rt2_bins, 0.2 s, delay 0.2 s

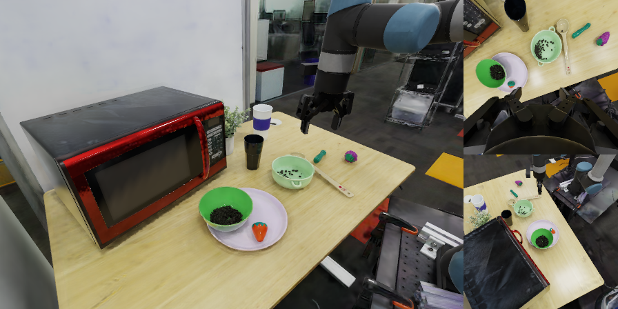R 431 -30 277, 1 1 -100, -64 -77 -1, 85. Camera 297 569 561, 49 -68 -54, -82 -58 0

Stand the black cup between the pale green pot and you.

0 164 116 111 128 128 132 0
